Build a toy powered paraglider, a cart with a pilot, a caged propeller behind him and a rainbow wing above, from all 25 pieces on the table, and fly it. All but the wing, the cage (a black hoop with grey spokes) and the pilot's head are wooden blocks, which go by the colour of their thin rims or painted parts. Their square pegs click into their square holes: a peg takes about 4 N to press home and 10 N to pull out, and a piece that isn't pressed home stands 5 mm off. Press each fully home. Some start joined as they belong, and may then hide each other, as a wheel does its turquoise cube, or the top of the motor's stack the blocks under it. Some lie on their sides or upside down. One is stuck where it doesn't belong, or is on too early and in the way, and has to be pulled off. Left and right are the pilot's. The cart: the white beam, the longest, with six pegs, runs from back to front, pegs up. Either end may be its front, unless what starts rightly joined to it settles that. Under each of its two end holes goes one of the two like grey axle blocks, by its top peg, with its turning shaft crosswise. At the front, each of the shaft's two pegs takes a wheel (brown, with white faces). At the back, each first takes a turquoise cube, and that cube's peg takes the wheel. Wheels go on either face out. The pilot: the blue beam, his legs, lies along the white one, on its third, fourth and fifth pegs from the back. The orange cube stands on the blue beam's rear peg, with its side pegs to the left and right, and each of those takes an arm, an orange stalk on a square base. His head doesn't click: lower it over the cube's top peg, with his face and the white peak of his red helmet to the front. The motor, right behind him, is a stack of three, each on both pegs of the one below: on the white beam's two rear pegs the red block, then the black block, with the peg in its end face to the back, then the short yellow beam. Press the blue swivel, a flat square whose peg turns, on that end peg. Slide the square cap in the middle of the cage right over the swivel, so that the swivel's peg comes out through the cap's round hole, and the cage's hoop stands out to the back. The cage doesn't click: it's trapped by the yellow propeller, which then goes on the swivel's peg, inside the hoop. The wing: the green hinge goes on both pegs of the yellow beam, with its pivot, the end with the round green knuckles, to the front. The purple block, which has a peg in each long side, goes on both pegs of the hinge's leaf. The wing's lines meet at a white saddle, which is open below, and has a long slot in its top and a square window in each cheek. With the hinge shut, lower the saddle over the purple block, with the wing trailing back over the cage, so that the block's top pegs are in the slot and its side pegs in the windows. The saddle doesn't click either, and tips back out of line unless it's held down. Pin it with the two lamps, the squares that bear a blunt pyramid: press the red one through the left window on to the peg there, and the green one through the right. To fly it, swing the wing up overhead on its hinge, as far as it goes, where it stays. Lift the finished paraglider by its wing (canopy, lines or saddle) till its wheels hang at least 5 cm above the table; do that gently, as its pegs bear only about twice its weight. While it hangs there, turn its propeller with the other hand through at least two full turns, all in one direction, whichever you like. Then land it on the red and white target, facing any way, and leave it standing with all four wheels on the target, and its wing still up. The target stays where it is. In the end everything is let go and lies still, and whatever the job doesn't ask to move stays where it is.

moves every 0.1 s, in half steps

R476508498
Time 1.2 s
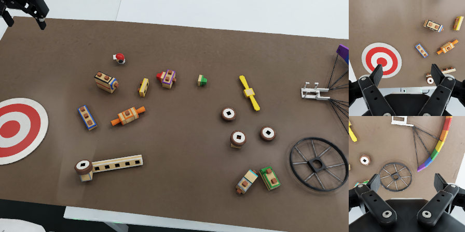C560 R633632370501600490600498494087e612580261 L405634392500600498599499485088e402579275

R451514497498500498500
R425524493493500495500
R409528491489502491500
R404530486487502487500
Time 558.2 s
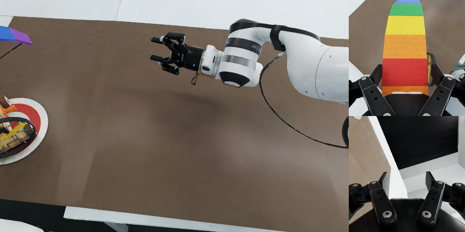C560 R482669409404497528512405528064e602611307 L359622362543586527557497418087e387582240

L483468494
L471444487
L460426484
L456420484
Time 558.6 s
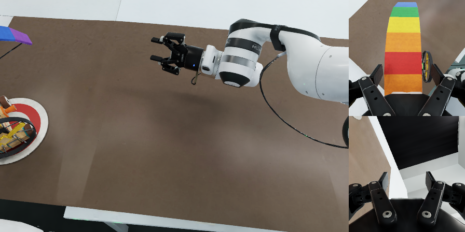C560 R482669408404497528511405528064e602611306 L355614359544586527557497418087e386582241

L457420488
L465434493
L472446501
L483466508
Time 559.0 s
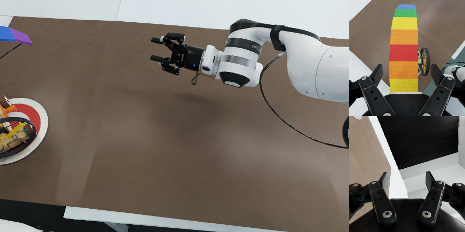C560 R482669408404497528511405528064e602611306 L350605355543586527558497419087e385582244

L493482513
L499492514
L503496514
L503498512
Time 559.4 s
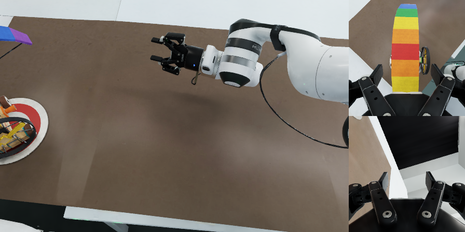C560 R482669408404497528511405528064e602611306 L349603356542587527558496419087e385581246

L503496510
L503496508
L501498506
hold
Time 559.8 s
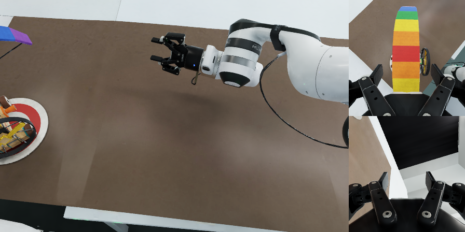C560 R482669408404497528511405528064e602611306 L349603357543586527558496419087e385581247

hold
hold
hold
hold
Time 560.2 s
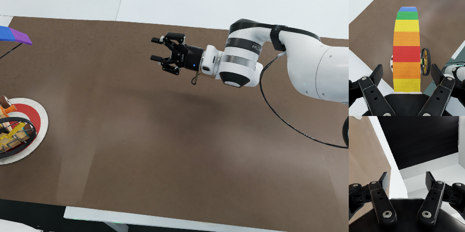C560 R482669408404497528511405528064e602611306 L349603357543586527557497418087e385581247

hold
hold
hold
hold
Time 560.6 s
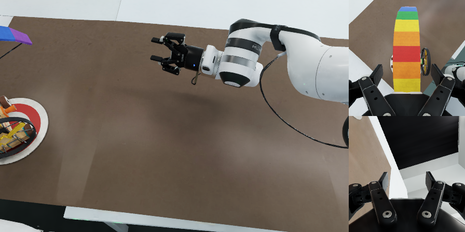C560 R482669408404497528511405528064e602611306 L349603357543586527557497418087e385581247

hold
hold
hold
hold
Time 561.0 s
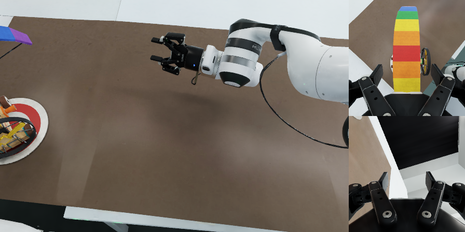C560 R482669408404497528511405528064e602611306 L349603357543586527558497418087e385581247

hold
hold
hold
hold
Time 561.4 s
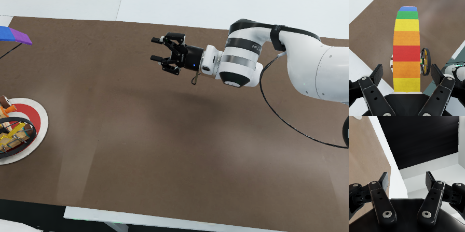C560 R482669408404497528511405528064e602611306 L349603357543586527558497418087e385581247

done
